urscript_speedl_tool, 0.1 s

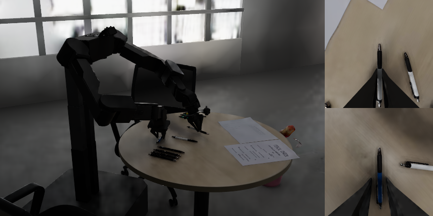R -8 781 1713, 11 94 33, 95 0 -31, 32. L 190 756 1749, 31 93 -21, -68 6 -73, 10. Camera 797, 0 34 94, 100 0 0

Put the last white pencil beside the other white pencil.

speedl(in_tool([0.000, 0.000, 0.000, 0.00, 0.00, 0.00]), a=5) # right
rq_move(175) # right
speedl(in_tool([-0.004, 0.048, 0.022, 0.18, 0.01, -0.71]), a=5) # left
rq_move(244) # left
